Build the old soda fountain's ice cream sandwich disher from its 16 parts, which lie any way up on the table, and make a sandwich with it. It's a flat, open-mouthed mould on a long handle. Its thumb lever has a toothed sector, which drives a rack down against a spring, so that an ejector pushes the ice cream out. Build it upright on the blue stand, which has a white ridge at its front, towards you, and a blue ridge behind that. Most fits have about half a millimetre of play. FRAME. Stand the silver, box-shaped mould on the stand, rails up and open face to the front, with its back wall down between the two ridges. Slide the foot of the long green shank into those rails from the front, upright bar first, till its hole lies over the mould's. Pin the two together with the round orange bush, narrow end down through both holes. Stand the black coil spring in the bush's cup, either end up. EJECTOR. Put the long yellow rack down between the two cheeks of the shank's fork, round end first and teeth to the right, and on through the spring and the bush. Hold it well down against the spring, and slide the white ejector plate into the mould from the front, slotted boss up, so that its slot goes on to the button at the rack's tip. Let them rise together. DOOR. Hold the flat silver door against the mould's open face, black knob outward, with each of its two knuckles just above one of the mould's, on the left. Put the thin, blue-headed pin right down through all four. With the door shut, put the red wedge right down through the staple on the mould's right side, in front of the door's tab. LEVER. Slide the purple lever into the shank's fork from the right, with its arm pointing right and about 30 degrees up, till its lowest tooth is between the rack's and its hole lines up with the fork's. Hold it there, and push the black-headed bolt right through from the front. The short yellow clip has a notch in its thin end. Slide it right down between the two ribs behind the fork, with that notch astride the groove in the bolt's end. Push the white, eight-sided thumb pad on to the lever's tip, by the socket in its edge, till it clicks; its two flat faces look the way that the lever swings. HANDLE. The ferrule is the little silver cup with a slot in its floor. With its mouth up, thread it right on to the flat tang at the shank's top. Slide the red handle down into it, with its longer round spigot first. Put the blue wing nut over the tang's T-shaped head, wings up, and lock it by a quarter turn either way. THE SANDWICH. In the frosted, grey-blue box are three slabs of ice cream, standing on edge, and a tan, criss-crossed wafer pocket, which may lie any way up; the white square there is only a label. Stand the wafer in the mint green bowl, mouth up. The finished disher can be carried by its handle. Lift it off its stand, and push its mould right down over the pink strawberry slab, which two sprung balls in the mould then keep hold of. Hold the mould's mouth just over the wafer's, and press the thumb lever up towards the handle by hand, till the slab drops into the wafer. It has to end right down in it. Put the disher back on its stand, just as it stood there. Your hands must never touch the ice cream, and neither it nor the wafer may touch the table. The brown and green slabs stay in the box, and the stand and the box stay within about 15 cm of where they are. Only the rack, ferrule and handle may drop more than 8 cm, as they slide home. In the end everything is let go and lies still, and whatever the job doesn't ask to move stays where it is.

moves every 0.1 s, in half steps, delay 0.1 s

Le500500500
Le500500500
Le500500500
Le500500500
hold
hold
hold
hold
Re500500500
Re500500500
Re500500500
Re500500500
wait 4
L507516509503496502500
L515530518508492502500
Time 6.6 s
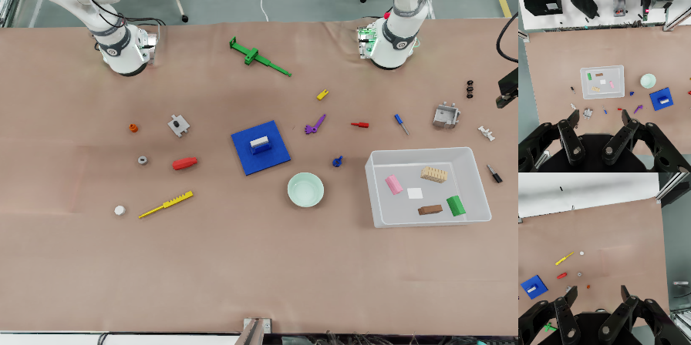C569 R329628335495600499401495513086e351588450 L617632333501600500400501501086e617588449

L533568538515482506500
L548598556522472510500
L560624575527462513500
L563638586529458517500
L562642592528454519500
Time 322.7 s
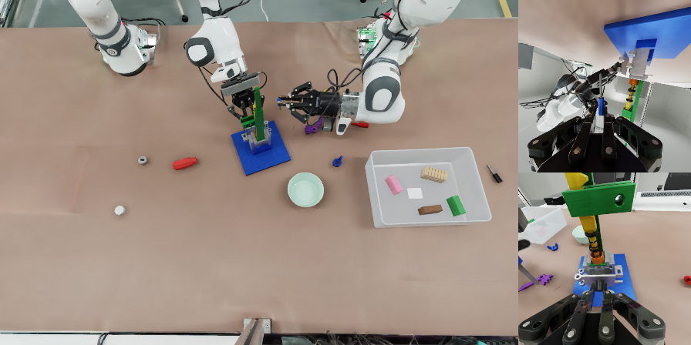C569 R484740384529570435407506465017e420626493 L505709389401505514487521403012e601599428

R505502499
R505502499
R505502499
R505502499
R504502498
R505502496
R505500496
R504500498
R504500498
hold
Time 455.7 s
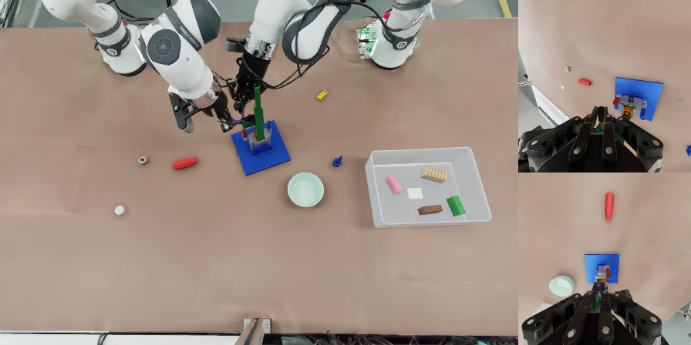C569 R470701365525597508464501593008e381594446 L475707381464584460581550531015e588594446

L508500479
L509500477
L509500477
L509500477
L508500479
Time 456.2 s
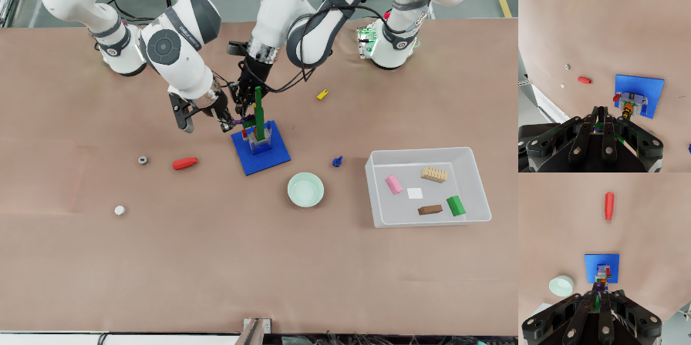C569 R470701365525597508464501593008e381594446 L476707377463584460581550530015e589595445

L507500481
L506500482
L504500486
L503500488
L502500489
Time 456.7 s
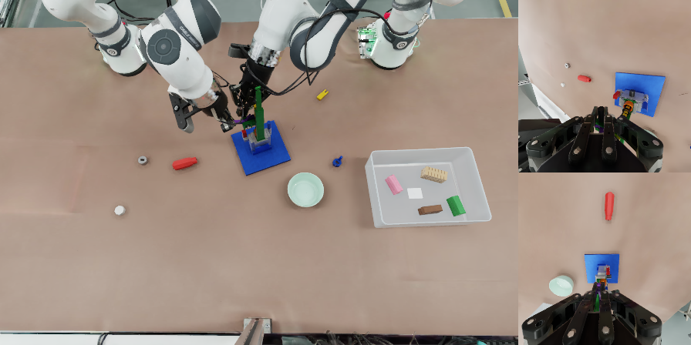C569 R470701365525597508464501593008e381594446 L477707376463584460581550530015e589595444

L501500491
L501500491
L501500491
L500500493
L501500494
L501500494
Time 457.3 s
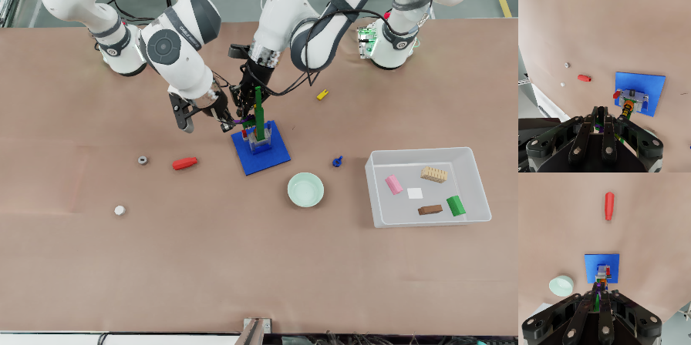C569 R470701365525597508464501593008e381594446 L477707375463584460581550531014e589595444

L501500494
L501500494
L501500494
L501500494
L503500495
L503500495
L503500495
L503500495
L502500497
L501500498
hold
L500500500
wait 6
L500500500500500500514
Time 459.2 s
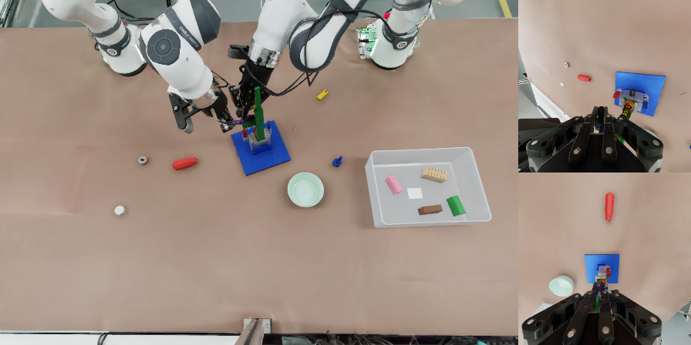C569 R470701365524597508464501593008e381594446 L477707375464584460581550531014e589595444

L500500500500500500514
L500500500500500500514
L499498502500500500508
L494500510
L493500512
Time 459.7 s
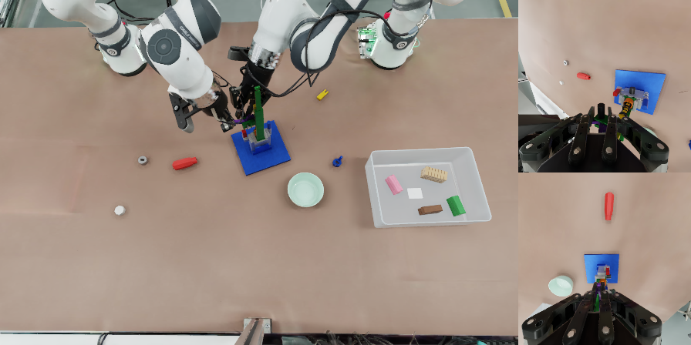C569 R470701366524597508464501593008e381594446 L478707373465584459581549531028e589595444

L493500512
L493500512
L493500512
L493500512
L493500512
L493500512
L495500509
L496500507
L500502504
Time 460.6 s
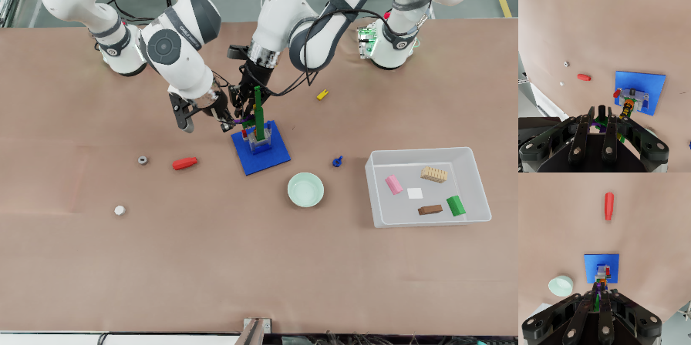C569 R470701366524597508464501593008e381594446 L477707375464584460581549531028e589595444

hold
hold
R500500500500500500520
R500500500500500500520
R500500500500500500520
R500500500500500500510
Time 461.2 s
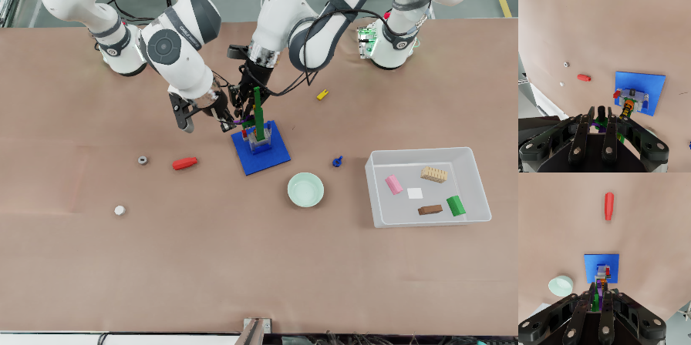C569 R470701366524597508464501593028e381594446 L477707375464584460581549531028e589595444

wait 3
L503494502
L506490506
L514476515
L524462523
R498496499 L540450538497500498500
R498490499 L558442551495498497500
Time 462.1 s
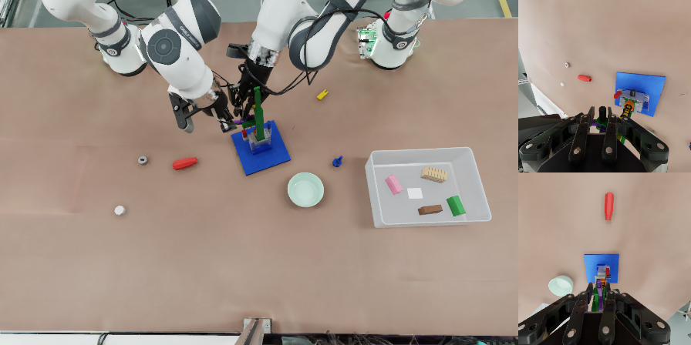C569 R470701366524597508464501593028e381594446 L476705376464584460581550531028e590594446

R494472499 L578440560492498493500
R491456499 L594442565491496492500
R492438509 L608442566492494490500
R494428515 L615442565492492490500
R501426531 L631436561490492489500
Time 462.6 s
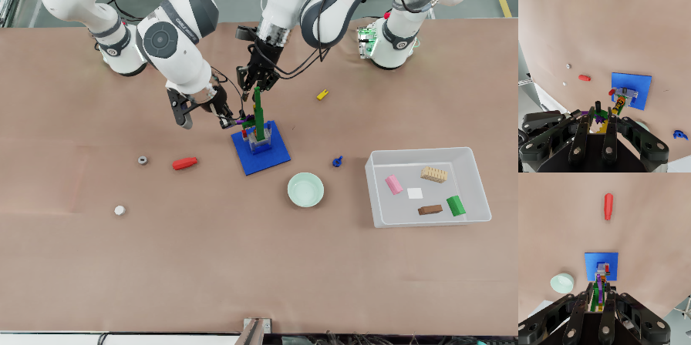C569 R470694367525596509464501593028e379592448 L486697385466583457582549530028e600589458

R511428544 L642430558488492488500
R519434555 L665420544488492488500
R522440557 L682412533490490489500
R522446557 L698406510493492491500
R521450554 L705406495496494495500
